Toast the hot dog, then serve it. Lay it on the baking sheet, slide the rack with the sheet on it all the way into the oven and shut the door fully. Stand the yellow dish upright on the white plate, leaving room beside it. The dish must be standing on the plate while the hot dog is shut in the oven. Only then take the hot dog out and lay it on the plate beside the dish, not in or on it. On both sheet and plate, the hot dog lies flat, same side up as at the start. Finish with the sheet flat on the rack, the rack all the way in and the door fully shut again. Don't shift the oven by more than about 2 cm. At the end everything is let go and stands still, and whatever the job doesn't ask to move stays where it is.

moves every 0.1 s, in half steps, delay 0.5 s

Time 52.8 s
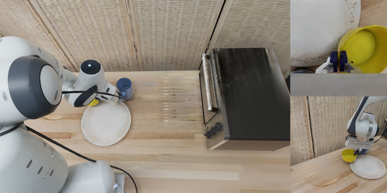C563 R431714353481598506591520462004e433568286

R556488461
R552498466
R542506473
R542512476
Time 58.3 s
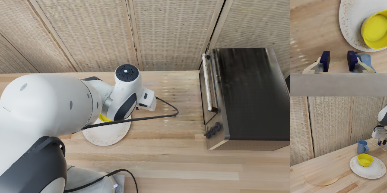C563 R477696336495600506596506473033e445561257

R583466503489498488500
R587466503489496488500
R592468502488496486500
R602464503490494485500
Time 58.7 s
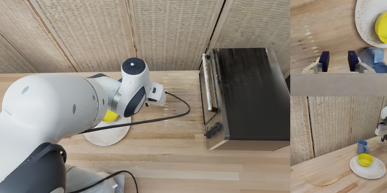C563 R488691337502600505597499476038e445561257

R586474501489494488500
R592474502488494486506
R596474502487492485506
R606472505487490485500
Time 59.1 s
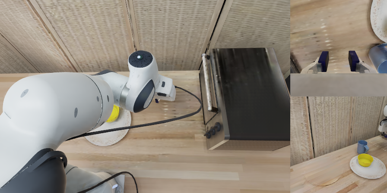C563 R498685338509599504597492478038e446561256

R593482504486492487500
R598484505485492489500
R602484507484492487500
R613482509484492484500
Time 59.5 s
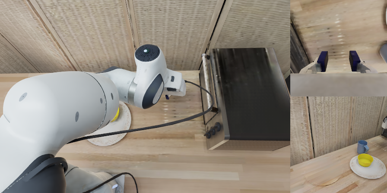C563 R509679339516599504597485481043e446561256

R599488506485492486500
R601488505485492486505
R605486507484492484505
R613482509484492484500
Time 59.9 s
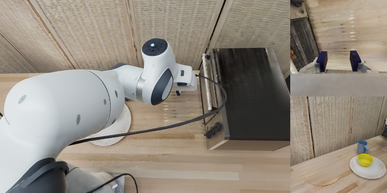C563 R519674340523597504596478485043e447561257

R601488508485494486500
R598506508485492486500
R589522506484492484500
R586530508484492484500
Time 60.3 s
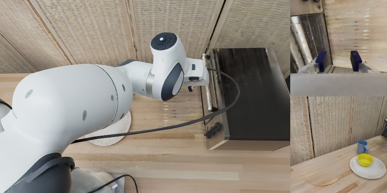C563 R530669341530595504595471488048e449562259

R579532508487492485500
R567538509490496490500
R556540507491498494500
R549540505491500494500
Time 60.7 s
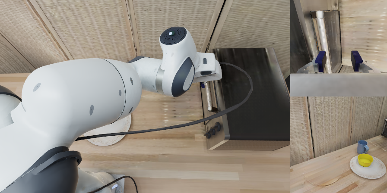C563 R541665341536593502593464492048e451562263

R546538502492498496500
R544536504492500496500
R543536502492500496500
R543534502492500496500
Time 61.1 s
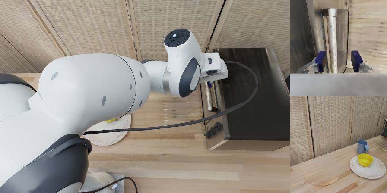C563 R547668342540592502592460495048e454563267

R541530503492500496500
R538526503492500496500
R536522502492500496500
R536520502492500496500
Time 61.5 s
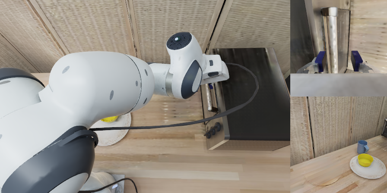C563 R548671342540592501591460496048e455564269

R533518502494500495500
R533518502494500495500
R528520502495500496500
R521518502
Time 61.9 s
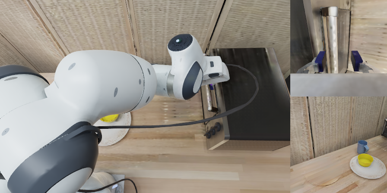C563 R549672342540592501591460496048e456565271

R511514502
R504506502
hold
R496494498
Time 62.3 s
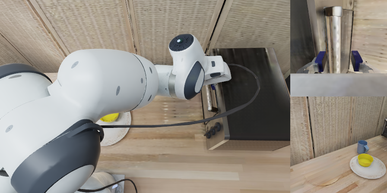C563 R552673342542591500591458497048e457565273

R493494497
R493494497
R493494497
R493494497
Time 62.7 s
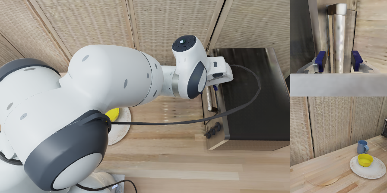C563 R554676343542591498591458498048e459567276

R493494497
R493494497
R493496497
R492498496
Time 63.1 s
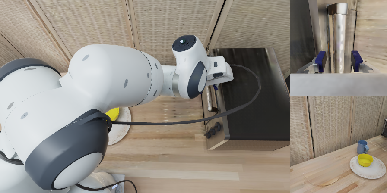C563 R554675343543590498590457498048e459567276

R492500496
R492502496
R495502496
R496502498
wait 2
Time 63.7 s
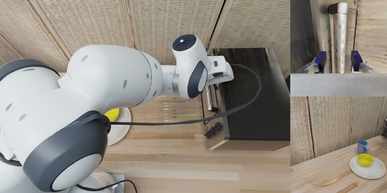C563 R554675343543590499590457497048e459566275

hold
hold
R500508500
R500516500
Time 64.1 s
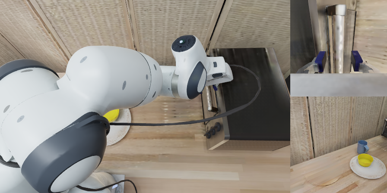C563 R553675342542591499591458497048e459566275

R500524500
R502530503
R501532504
R500534507
R495532506499502496496
R489528508
R482526510500500493492
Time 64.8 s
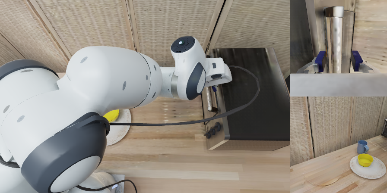C563 R552676341542591499591458498048e459566275

R474526511500500493494
R455530509501500484490
R440532508500500476490
R430534505500500466494
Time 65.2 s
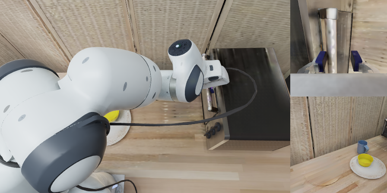C563 R551678341543590498590456497045e458566275

R425534504500500461500
R434528500499502457510
R444522500500502454510
R454520500499502457526
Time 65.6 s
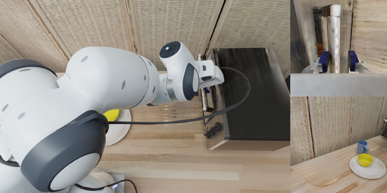C563 R547681342552585498585448498031e457566275

R457522501499502460522
R455542502497502475526
R456564504498502487517
R475556505497502495508
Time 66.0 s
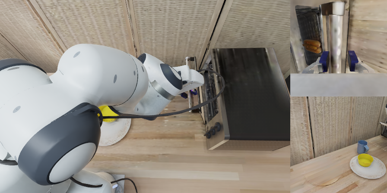C563 R536686343570572498572430499039e454566277

R483568504496502501500
R487576506496502505500
R487588506497502509500
R489598508498502511500
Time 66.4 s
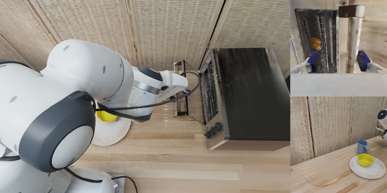C563 R527691342579561499561421498077e452566280

R496596512498500511500
R503590515498500511500
R511568516497500507500
R514560517497500507500
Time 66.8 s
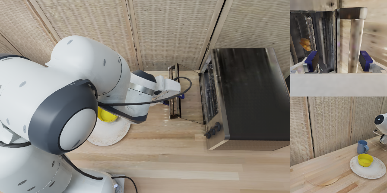C563 R522699342578563499563422498078e452569286

R514552517499500506500
R515546514500502507500
R507538514500502507500
R503530515500500507500
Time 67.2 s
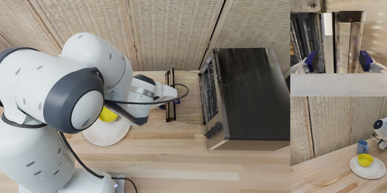C563 R519710341574567498567426498078e453573293

R499524516
R496522515
R494520512501502504500
R491522508499502506500
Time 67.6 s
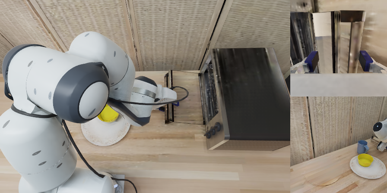C563 R518715341572569498569428499078e453575298

R493522507499502506500
R496520505499504506500
R499520503499504506500
R501520502498504504500
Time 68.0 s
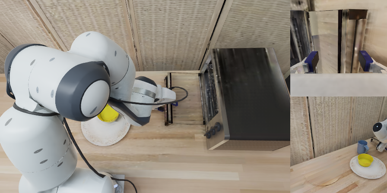C563 R517716342571570499570429499078e454576298

R501520502498504504500
R501520502498504504500
R503518501498504504500
R504516502
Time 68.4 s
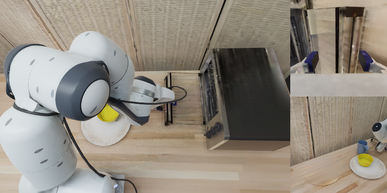C563 R515716343571571499571429499078e453576298

R506512505
R506506505
R503502505
hold
R500496500
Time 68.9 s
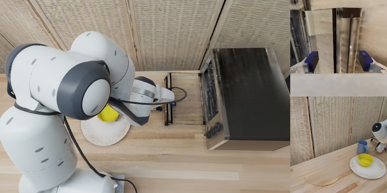C563 R515718343569572498572430498078e454577299

R499496498
R499496498
R499496498
R499496498
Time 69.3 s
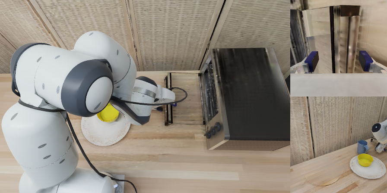C563 R516719343569572498572431498078e454578301

R499496498
R499496498
R499496498
R493474497501500502500
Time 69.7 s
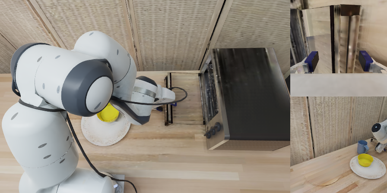C563 R516719344569572498572431499078e454578301

R487454499501500504500
R491430501496496505500
R497410499491492504500
R515410497481482501500
R533414492471476496500
R548424489464472493500
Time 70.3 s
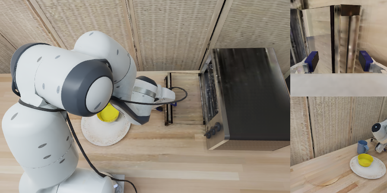C563 R516718344569573497573431499078e454577299

R552434491462472490500
R555438498460470489500
R558440506460470489500
R560440509459470490500
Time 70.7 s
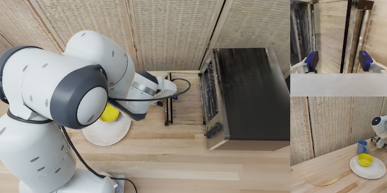C563 R518707347567574497574433511078e453573293

R561438511459470490500
R561438511460470489500
R560436509460468489500
R560438509460468489500
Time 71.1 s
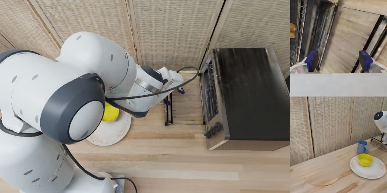C563 R526699347570571494568436536078e454570288

R560438509460468489500
R557444509459468487500
R556448510459468487500
R551460511459468487500
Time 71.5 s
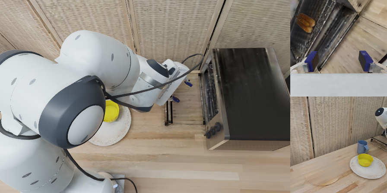C563 R535691349574567492557444560078e454570287

R550470512458466485500
R546486510458466485500
R544500511458466485500
R538522513458466485500
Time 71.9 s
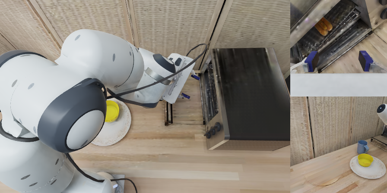C563 R543684351577563491544457579078e455569286

R534540513457464484500
R534556513460466484500
R535560512464470486500
R536556514470474489500
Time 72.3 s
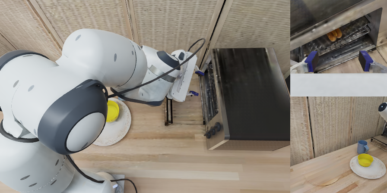C563 R548680351580559492528473592078e456570286

R532538514480482492500
R535522515488486494500
R537510515494490495500
R538504513498492494500
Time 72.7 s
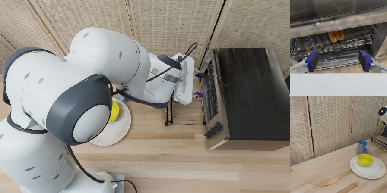C563 R551686351584554494512492599078e457572291

R537504511499492496500
R534506510499492496500
R532508512498492497500
R532510512498494497500
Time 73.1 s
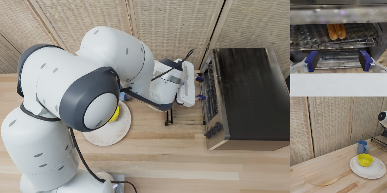C563 R554690352585552494507500600078e459576296

R528510512497494495500
R522508511498494494500
R516508513499494496500
R514506513499494496500
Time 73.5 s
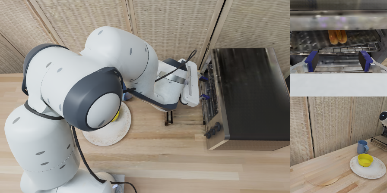C563 R558690351585552495506500600078e461577296

R512506511499494496500
R511506509499494496500
R510506508
R506506508
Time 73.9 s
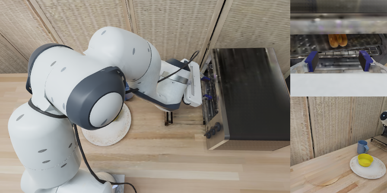C563 R560690352585552495506501600078e462578297

R502504506
R499502506
R497498502
R496496501
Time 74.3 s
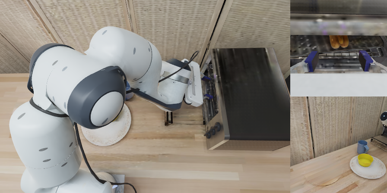C563 R561691352586551496504502600078e462578298

R497496499
R497498499
R498498497
R498498497
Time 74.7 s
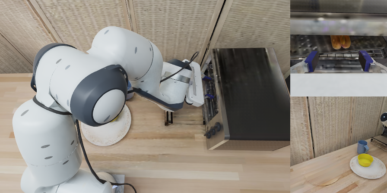C563 R562692353586550497503501600078e462579299

R498498497
hold
hold
R515502497
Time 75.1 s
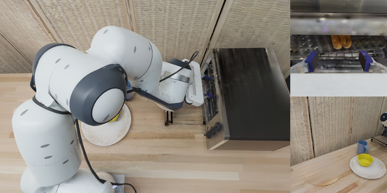C563 R562691353587550497503501600078e462580300

R532504497501500497500
R547508497
R556514500
R560522502
R561528504
R557528504
R553528507
R546522507
R542516508
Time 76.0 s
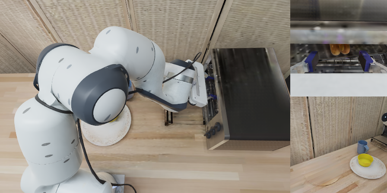C563 R567691352587549497503500600078e464581301

R529510507500500500492
R521508505500500500492
R513508505500498500485
R512508504500498500485
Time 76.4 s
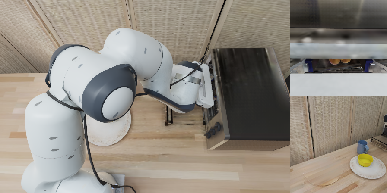C563 R573694352587548497504501600078e467584303

R512508504500500500485
R512508504501500502485
R511508502501500502485
R507508503501500502485
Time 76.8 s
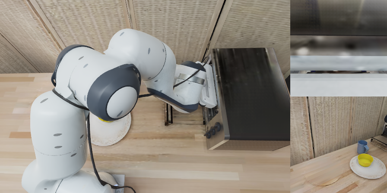C563 R576694352588548497503501600065e468586304

R503508501501500502485
R498508501501500502492
R496508501501500502492
R493500500500500500492
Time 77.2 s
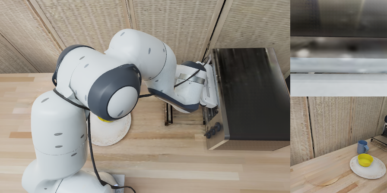C563 R577694352588548497503501600047e469586304

R488492501
R486484500
R481478501
R481478501
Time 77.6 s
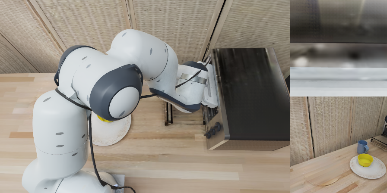C563 R578694352588548497503500600047e469587304

R481478501
R483478500
R483478500
R485478496
R487480492
R492484489
R495488489
R500494490
R501498494
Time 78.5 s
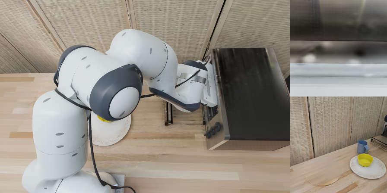C563 R577693354588548498502499600047e469586304

hold
R504502502
R504502502
R504502502
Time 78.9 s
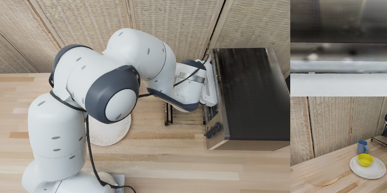C563 R575691353588548498502500600047e468584302

R504504502
R504504502
R504504502
R504504502
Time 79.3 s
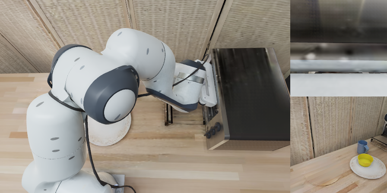C563 R575691352588548497503501600047e468584302

R504504502
R488498504
R473492504
R445488504
R420482500
R422480496
R412476493
R407474489
R409474488
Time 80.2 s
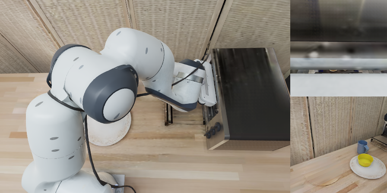C563 R573691353588548497503501600047e466583302

R402476488
R397476489
R400478489
R400484482
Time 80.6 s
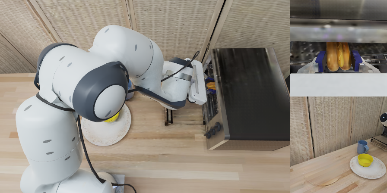C563 R562690355588547497503502600047e461580301

R399488473
R397494467
R419492471507502503490
R418494469507502503490
